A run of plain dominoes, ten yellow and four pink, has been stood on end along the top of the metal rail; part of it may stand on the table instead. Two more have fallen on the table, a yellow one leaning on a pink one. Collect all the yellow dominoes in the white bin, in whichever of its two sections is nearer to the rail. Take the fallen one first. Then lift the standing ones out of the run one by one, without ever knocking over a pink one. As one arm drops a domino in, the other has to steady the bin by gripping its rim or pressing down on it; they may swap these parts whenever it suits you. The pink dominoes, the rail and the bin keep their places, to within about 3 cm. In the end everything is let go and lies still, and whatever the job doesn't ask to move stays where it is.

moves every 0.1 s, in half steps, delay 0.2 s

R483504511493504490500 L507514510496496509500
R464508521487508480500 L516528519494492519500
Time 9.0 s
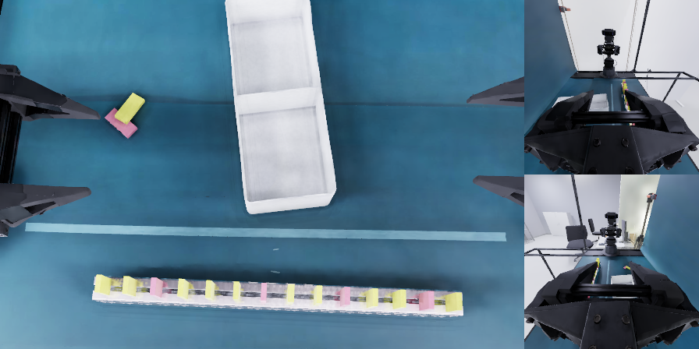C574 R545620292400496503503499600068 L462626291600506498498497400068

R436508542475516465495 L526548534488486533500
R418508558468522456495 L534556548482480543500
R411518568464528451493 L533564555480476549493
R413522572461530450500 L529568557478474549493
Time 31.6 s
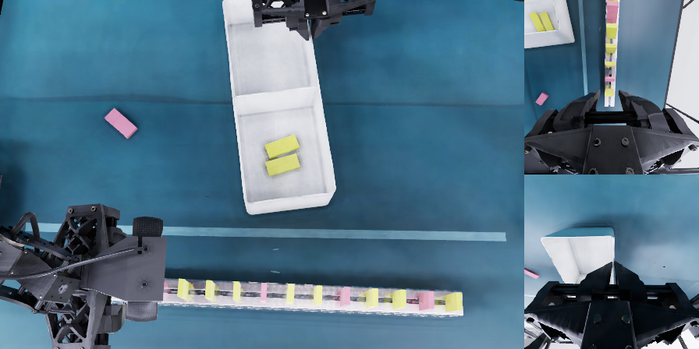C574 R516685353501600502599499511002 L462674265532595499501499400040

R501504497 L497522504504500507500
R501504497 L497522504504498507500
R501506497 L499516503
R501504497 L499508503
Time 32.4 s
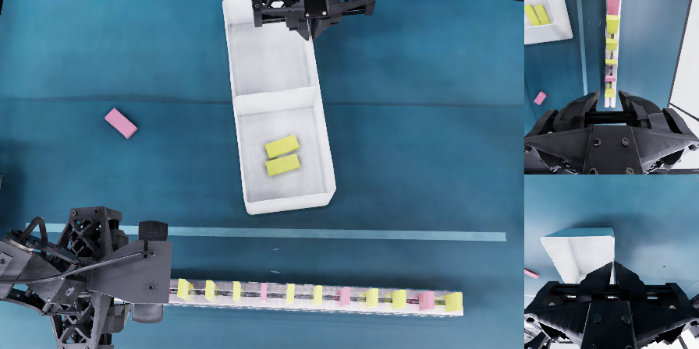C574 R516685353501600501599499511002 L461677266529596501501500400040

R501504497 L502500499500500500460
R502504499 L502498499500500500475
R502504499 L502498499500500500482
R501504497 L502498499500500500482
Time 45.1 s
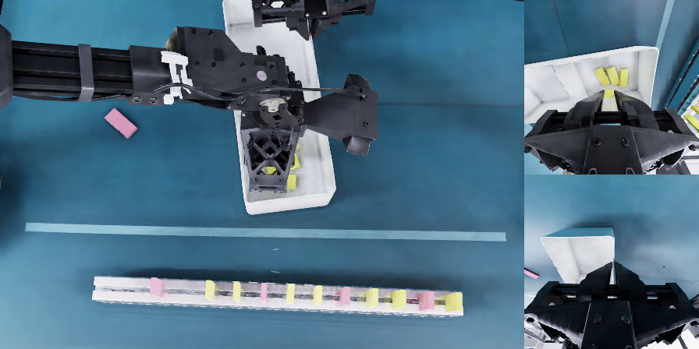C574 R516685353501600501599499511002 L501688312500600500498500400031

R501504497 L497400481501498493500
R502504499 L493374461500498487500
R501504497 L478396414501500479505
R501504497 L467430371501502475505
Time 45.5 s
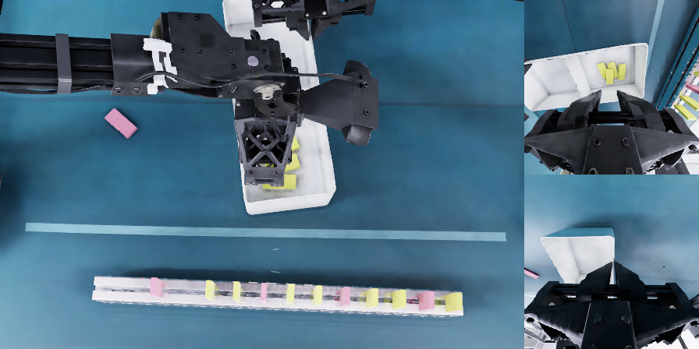C574 R516685353501600501599499511002 L499673310502600501499501400032

R501506497 L455464343499504476506
R499504498 L449480340498502479500
R501504497 L450488350501502479505
R501504497 L451492361502502481500
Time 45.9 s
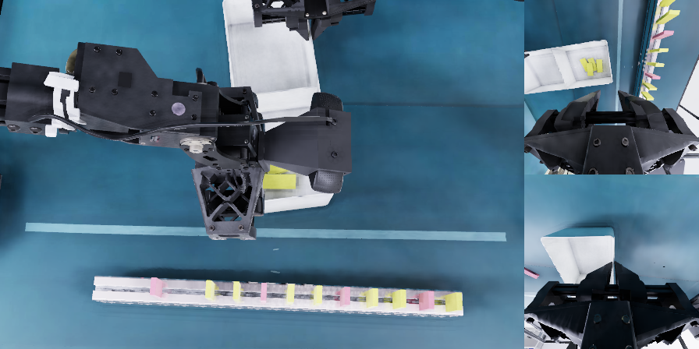C574 R516685353501600501599499511002 L493662286519598500500500400039

R502504499 L462524391502502486500
R501504497 L473552422502504490500
R501506497 L487580462
R501506497 L494590485
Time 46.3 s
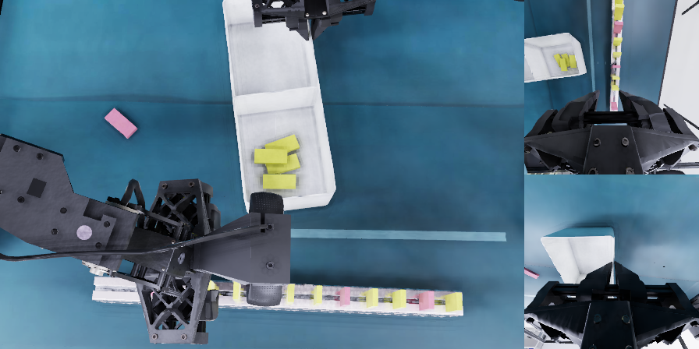C574 R516685353501600501599499511002 L486662266529596500500500400042

R501504497 L498586496
R501504497 L497574499
R501506497 L496552497
R501506497 L495536498
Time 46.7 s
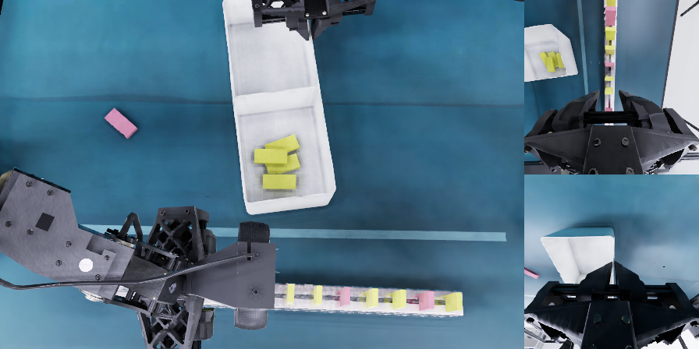C574 R516685353501600501599499511002 L486673264532595499499499400042

R501504497 L495528498503500505500
R501504497 L496526500503500505500
R501504497 L497524499
R501504497 L496524500503500505500
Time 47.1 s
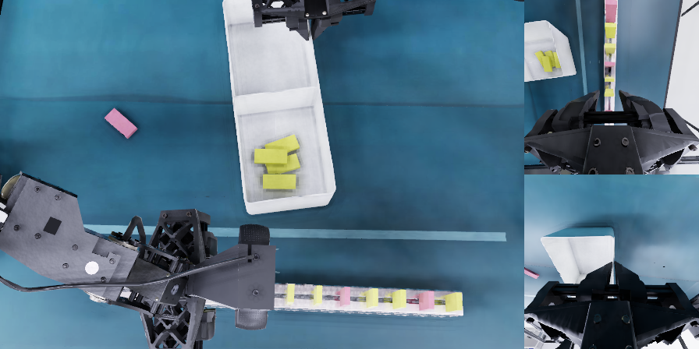C574 R516685353501600501599499511002 L486674264531595499500500400042

R501504497 L496518500
R501504497 L496510497
R501506497 L499506498
R499504498
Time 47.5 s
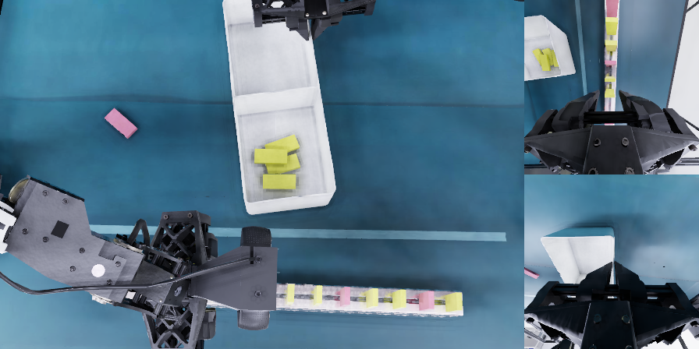C574 R516685353501600501599499511002 L485677264530596500500501400042

R501504497
R499504498
R499504498
R501504497
R499504498
R499504498 L500498500500500500460
R501504497 L502498499500500500460
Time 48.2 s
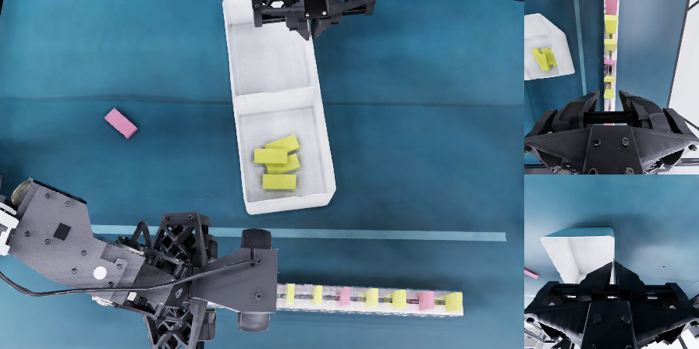C574 R516685353501600501599499511002 L485677264529596500500501400035

R501504497 L502498499500500500472
R499504498 L500500500500500500482
R501504497 L500500500500500500482
R501504497 L502498499500500500482
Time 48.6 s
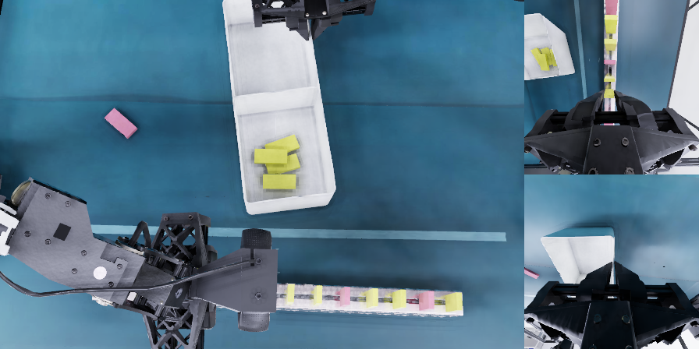C574 R516685353501600501599499511002 L485677264529596501500501400019

R502504499 L502474499
R499504498 L500450500
R501504497 L508410512
R499504498 L516376523497502499490
R502504499 L537402567497500508490
R499504498 L552442610498496517490
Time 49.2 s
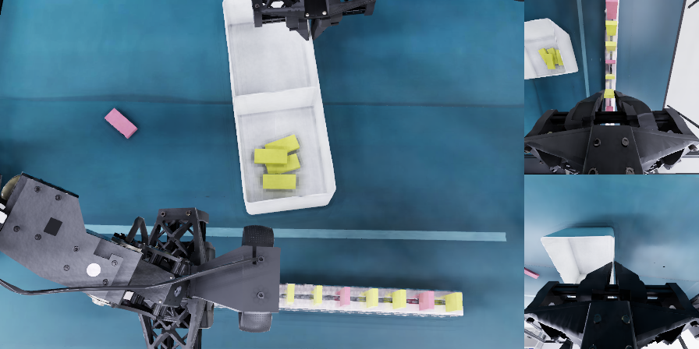C574 R516685353501600501599499511002 L485667265527596501498502400019

R501504497 L562476637498494521490
R501506497 L562492641498494523490
R501504497 L560500633498498523490
R499504498 L558506630498498523490
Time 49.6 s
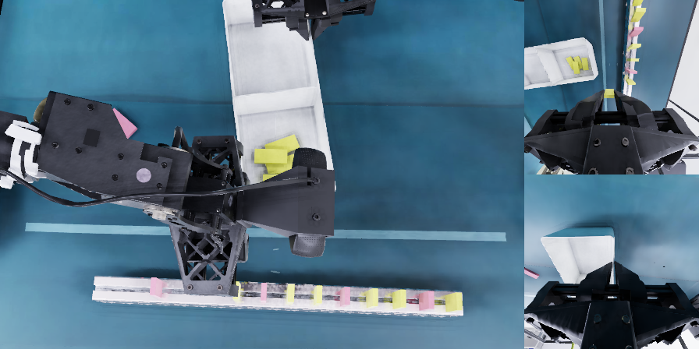C574 R516685353501600501599499511002 L496660288512599501499501400019

R502504499 L544532599498498517490
R501504497 L533558573499498512490
R501504497 L518578536
R499504498 L512588514
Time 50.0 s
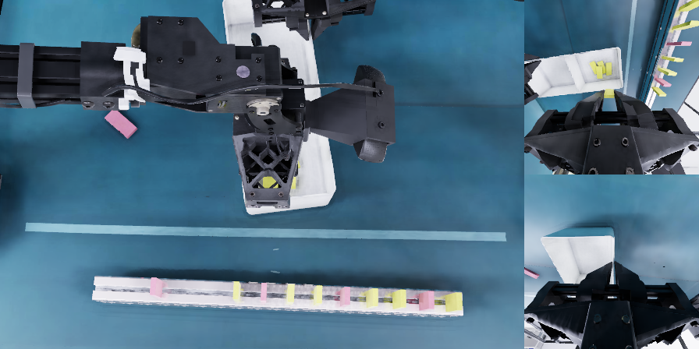C574 R516685353501600501599499511002 L502667304501600501500501400019

R502504499 L503586505500500500490
R501504497 L498582505
R501506497 L497558504
R501504497 L497538504498500501490
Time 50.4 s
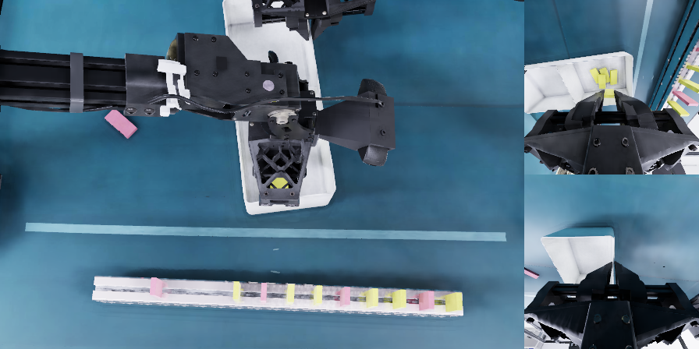C574 R516685353501600501599499511002 L504682306500600501500501400019

R501504497 L497518504
R499504498 L497506504
R501504497 L497498504
R499504498 L499498503
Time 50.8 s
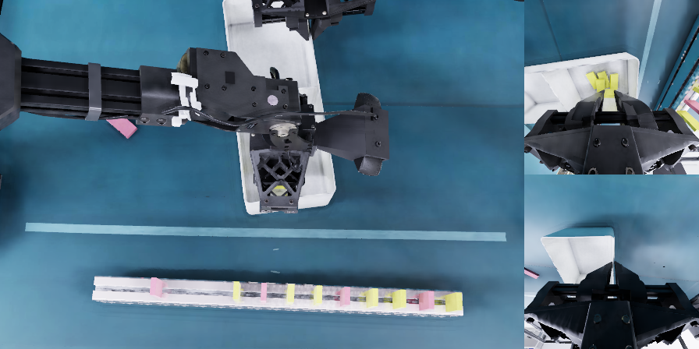C574 R516685353501600501599499511002 L504687305500600501499501400019

R499504498 L499498503
R501506497 L497496504
R502506499 L497496504
R499504498 L498496505
R501504497 L500496504
R501504497 L501494502
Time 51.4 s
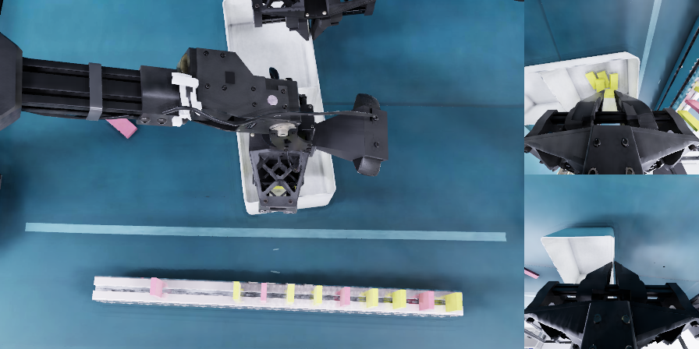C574 R516685353501600501599499511002 L504688306499600500499500400019

R499504498 L502494499
R501504497 L502494499
R499504498 L502494499
R502504499 L500496500
R499504498 L502496499
R501504497 L502496499
R502504499
R501504497
R501504497
R501504497
R501504497
R502506499 L502498499500500500515
R502504499 L500496500500500500515
R501504497 L500470500502500499512
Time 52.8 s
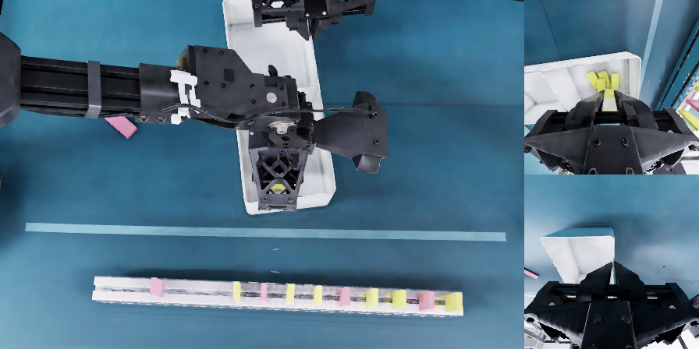C574 R516685353501600501599499511002 L504688306499600500499500400026

R501504497 L500444500501500497500
R499504498 L499406485501500493500
R502504499 L500380469501500488500
R499504498 L487396423500502482505
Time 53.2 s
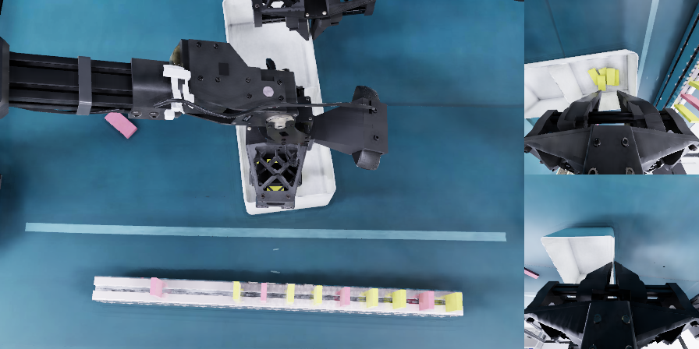C574 R516685353501600501599499511002 L503680306500600501499501400032

R499504498 L478426383499504476505
R499504498 L468456355498506474506
R501506497 L464474347499506476500
R499504498 L464490361500504478505
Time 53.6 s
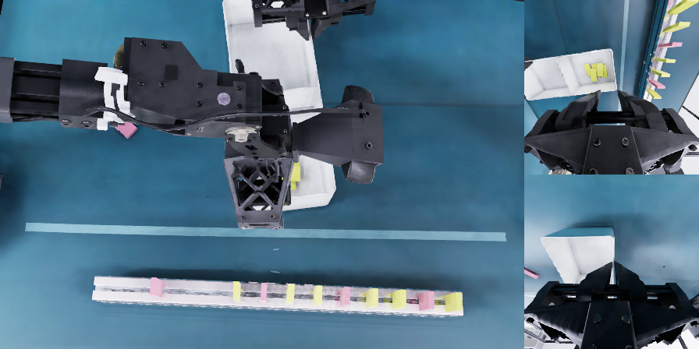C574 R516685353501600501599499511002 L499662286516599500499500400039

R501504497 L467498375500504478500
R499504498 L477528411502502486500
R499504498 L483554441503502492500
R499504498 L492578475
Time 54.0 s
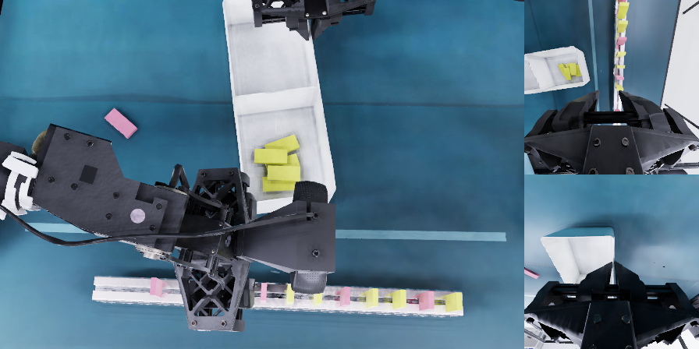C574 R516685353501600501599499511002 L494661266528596499497499400042

R502504499 L498588492
R501506497 L499582498
R501504497 L497572499
R499504498 L496550502
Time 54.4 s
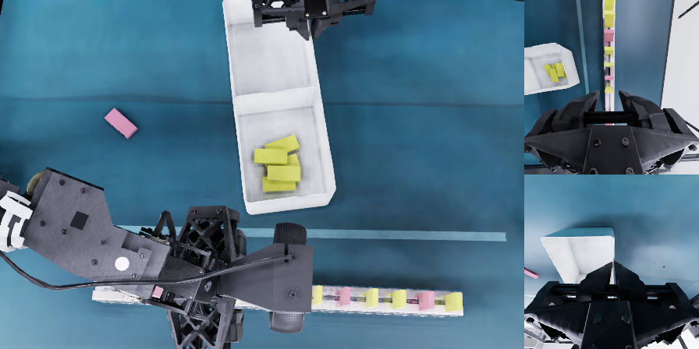C574 R516685353501600501599499511002 L494671263531595499497500400042

R499504498 L496536502
R499504498 L496528502
R501504497 L496526500
R499504498 L496526500
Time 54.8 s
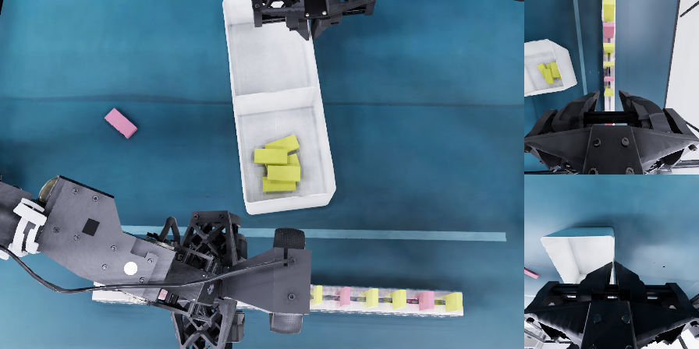C574 R516685353501600501599499511002 L494674263532595499497500400042

R499504498 L497524499
R501506497 L498518501
R499504498 L497510499
R499504498 L499504498
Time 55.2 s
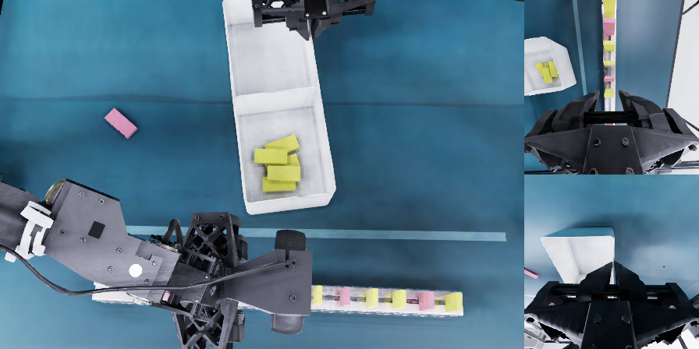C574 R516685353501600501599499511002 L493676264530595500497500400042

R499504498
R501504497
R499504498
R499504498
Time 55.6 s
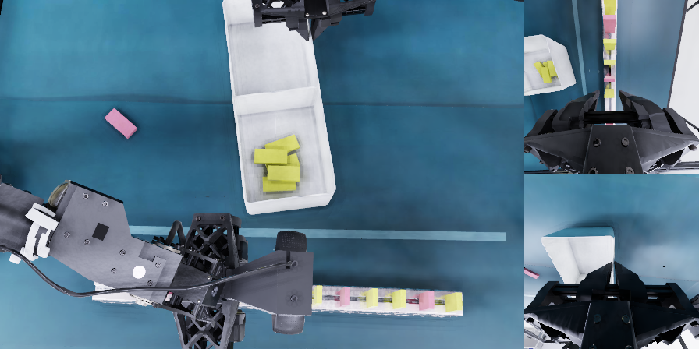C574 R516685353501600501599499511002 L493677264529596500498501400042

R502504499
R499504498
R501504497
R499504498 L500500500500500500460
R499504498 L500500500500500500460
R499504498 L500500500500500500472
R499504498 L500500500500500500482
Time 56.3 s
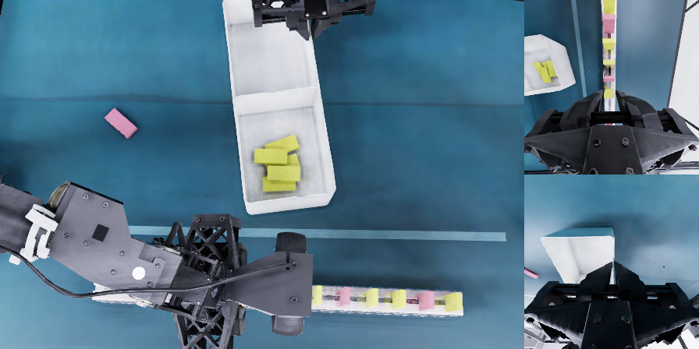C574 R516685353501600501599499511002 L493677264529596500497501400019

R501506497 L500498500500500500482
R499504498 L500500500500500500482
R501506497 L501472502
R499504498 L501444502
R499504498 L509418536499500503490
R501504497 L519398567499500507490
